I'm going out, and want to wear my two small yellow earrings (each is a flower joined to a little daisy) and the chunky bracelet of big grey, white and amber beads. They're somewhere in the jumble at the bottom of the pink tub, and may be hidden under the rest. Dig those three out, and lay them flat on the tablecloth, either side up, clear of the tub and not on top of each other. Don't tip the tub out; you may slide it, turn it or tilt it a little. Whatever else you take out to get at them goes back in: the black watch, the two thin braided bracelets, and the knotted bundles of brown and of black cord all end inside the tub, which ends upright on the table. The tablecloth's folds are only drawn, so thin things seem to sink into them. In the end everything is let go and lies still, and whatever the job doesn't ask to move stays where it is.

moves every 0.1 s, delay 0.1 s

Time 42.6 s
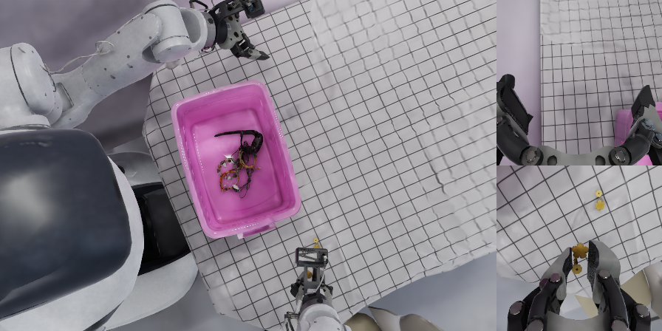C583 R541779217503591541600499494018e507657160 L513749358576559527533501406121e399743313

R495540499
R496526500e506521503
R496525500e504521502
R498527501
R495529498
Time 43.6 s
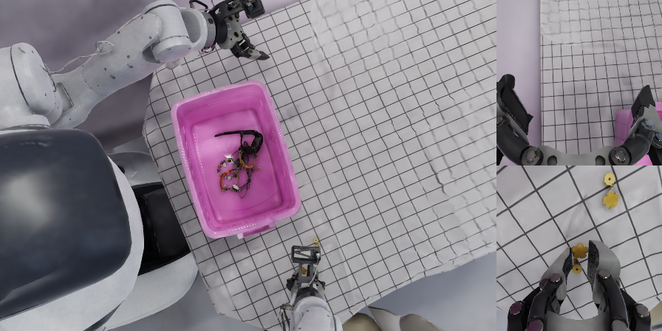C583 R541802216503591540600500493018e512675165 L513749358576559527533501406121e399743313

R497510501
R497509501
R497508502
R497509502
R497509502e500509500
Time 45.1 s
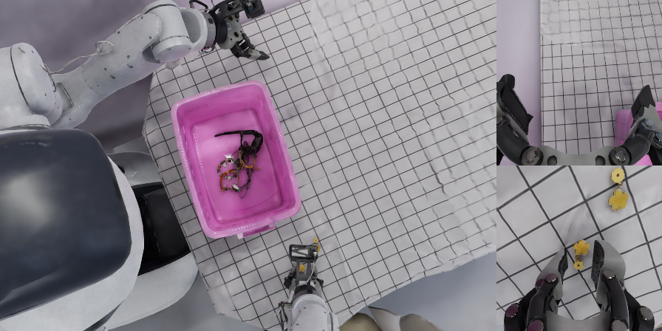C583 R541808217503591541600499494029e512679165 L513749358576559527533501406121e399743313

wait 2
R500482500
R500464500
R505448500500500500538
R505442500499499500538
R506440501499499498525e483465473
R505440501499498498507e480470471
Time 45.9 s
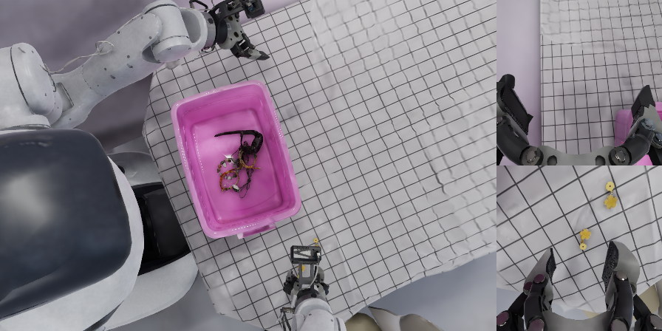C583 R539788216501592538600501496062e508665159 L513749358576559527533501406121e399743313

R502440504500499499500
R502440507500499499500
R492448516498497499500
R485455525497496498500e490478499
R479471531497494498500e498486507
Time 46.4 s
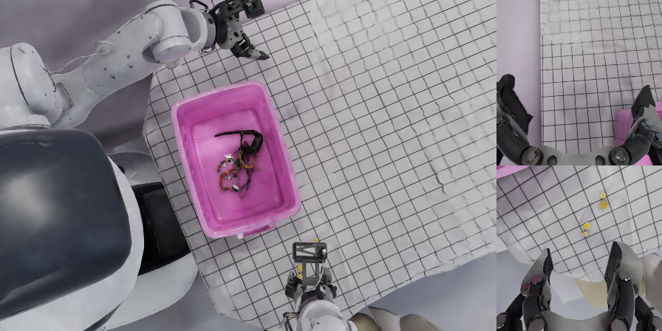C583 R536762220499594534600501499066e500651152 L513749358576559527533501406121e399743313

R480485532497495498500
R477494529496495499500
R486496518498496499500
R485499517497496500500
R481500523496497500500
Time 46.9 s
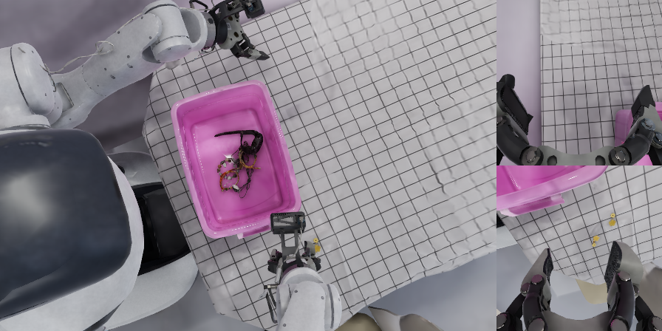C583 R527755233499595530600499505066e501646158 L513749358576559527533501406121e399743313

R475500530497495499500e509501523
R484501518498496499500e506503512
R483501518498497500500
R481500524497497500500
R475500530497495500500
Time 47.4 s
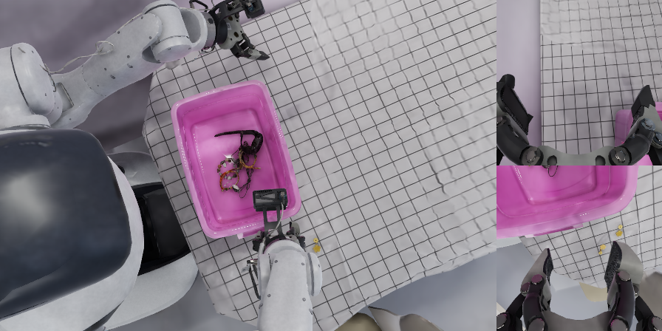C583 R519755244499597526600499509066e505646167 L513749358576559527533501406121e399743313

R485501518498497499500
R485501518497497500500e505504517
R480500524497497500500e506506524
R476499531498495499500
R485500518498496499500
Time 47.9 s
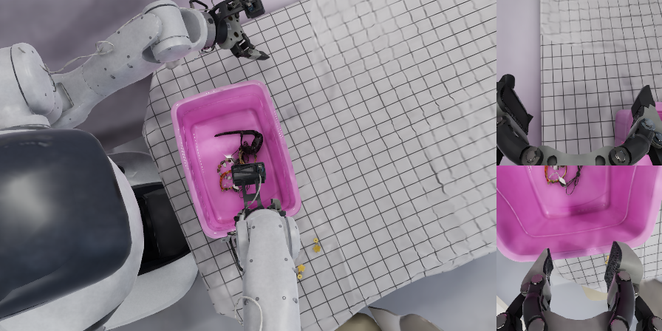C583 R509755256498598521599500514066e507646179 L513749358576559527533501406121e399743313

R486501519497497500500
R483502524496497499500
R477502531497495499500
R485501519498497500500e502508519
R487510517498497499500e503514520
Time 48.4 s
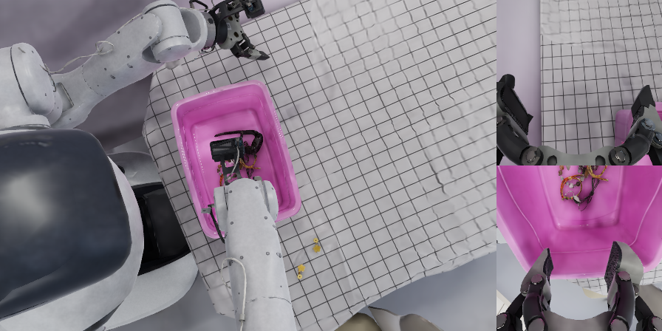C583 R500756267497599516598500519066e508647194 L513749358576559527533501406121e399743313

R485519520497496499500
R480522522496494500500
R489527514496495499500
R496534506496496499500
R498538502496497499500
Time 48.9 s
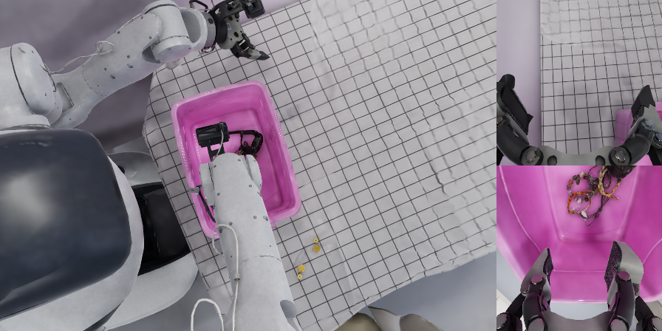C583 R494766274498599510597500525066e508655206 L513749358576559527533501406121e399743313

R498523501498498499500e502521509
R498523501e503522505
R499530502500499500500
R500534500
R498523501
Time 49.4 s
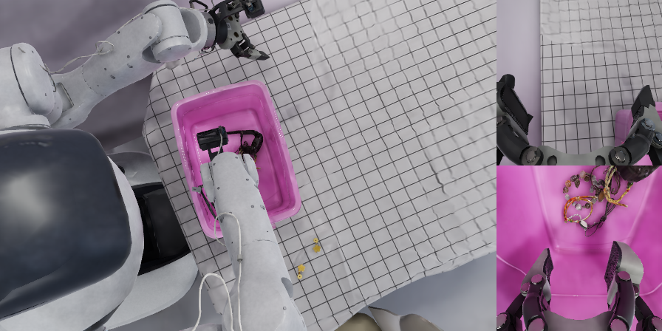C583 R494782274499600507596499528066e509666212 L513749358576559527533501406121e399743313

R499519501
R501518502
R500518500e501518502
R500514501e501516500
R499511501
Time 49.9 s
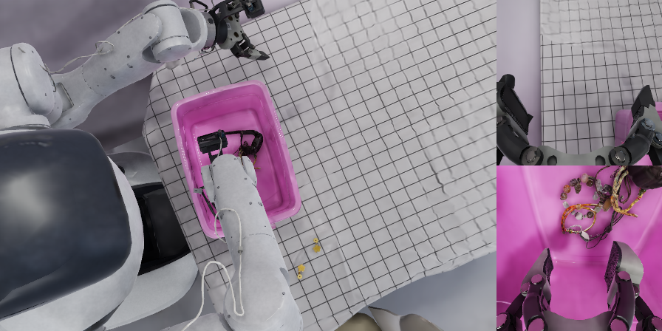C583 R494791274499600507596499529066e509674214 L513749358576559527533501406121e399743313

R502508501
R502508500
R502508501
R501508501
R500507502
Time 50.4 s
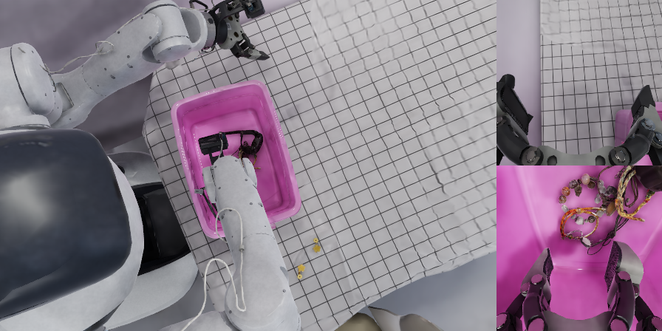C583 R494796274498600507596500528066e509678215 L513749358576559527533501406121e399743313

R500504502
R500501502
hold
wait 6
R498506504500504498500
R496510506501507497500
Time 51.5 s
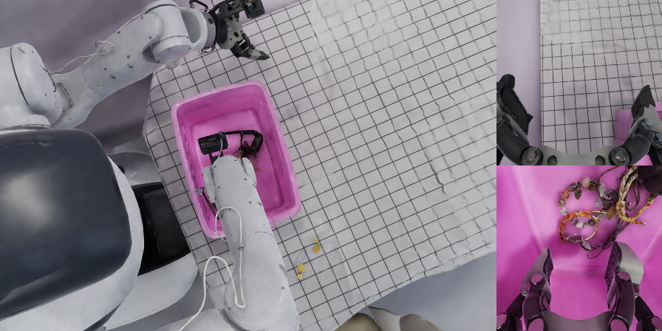C583 R494797275500600507596499527066e509679215 L513749358576559527533501406121e399743313

R493509504500505499500
R496508501
R499509500
R499509499
R499508500
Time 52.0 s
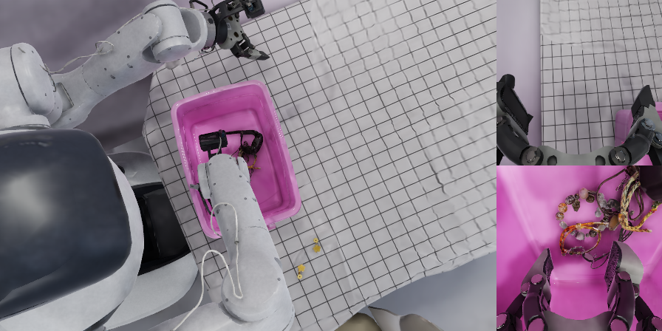C583 R493801276502600507598497522066e507683218 L513749358576559527533501406121e399743313

R499508500e500511497
R499508500e500511496
R499506498
R502502498
R503501498
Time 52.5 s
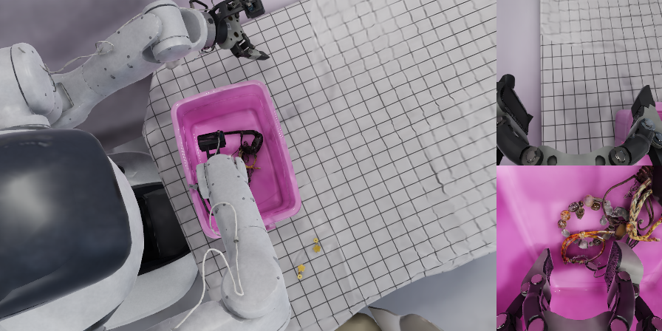C583 R492805277502600507597497522066e507687218 L513749358576559527533501406121e399743313

R503500498
R502500498
R502500498
R501500498
hold
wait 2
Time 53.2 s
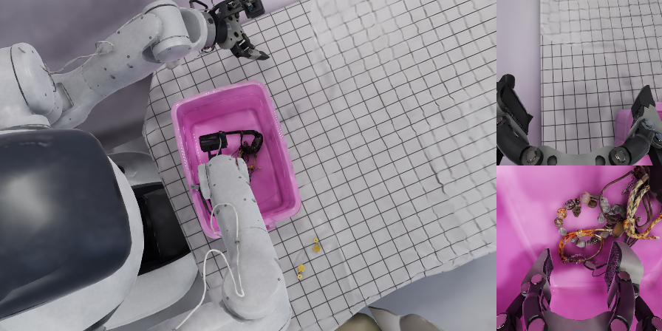C583 R493805276502600507598497522066e507687217 L513749358576559527533501406121e399743313

R499502500
R499503500
R500504500
R501504501
R500503501
hold
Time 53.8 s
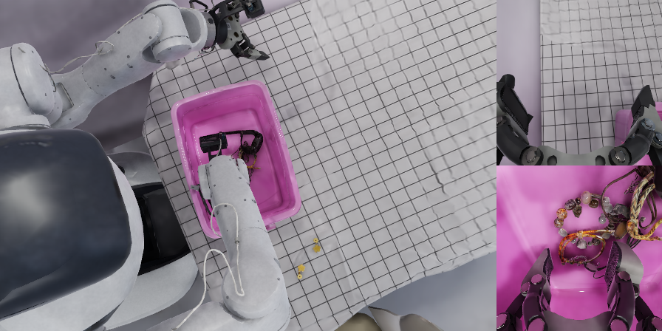C583 R492806276502600507598497521066e507688217 L513749358576559527533501406121e399743313

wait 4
R499501502
R499502502
R499502501500499500475
R499501500500499500475
R498501500500500500483
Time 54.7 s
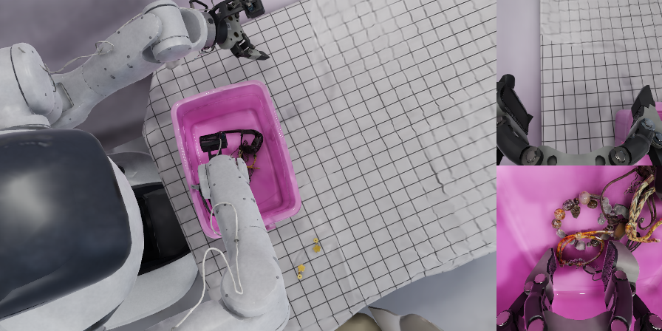C583 R493807277502600507598496522055e507689218 L513749358576559527533501406121e399743313

R499500500500500500489
R499500500500500500489
R499500500500500500489
R500494498
R500487496
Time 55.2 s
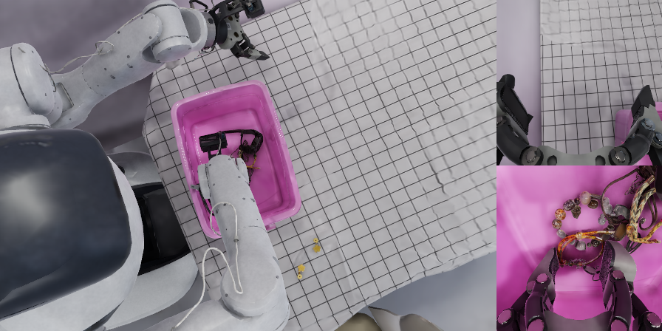C583 R492807277502600507597496522052e507689217 L513749358576559527533501406121e399743313

R507489488500507500490
R513495481500512499490
R511499484500509500490
R509499487500508500490e507503482
R510498487500509499490e506504482
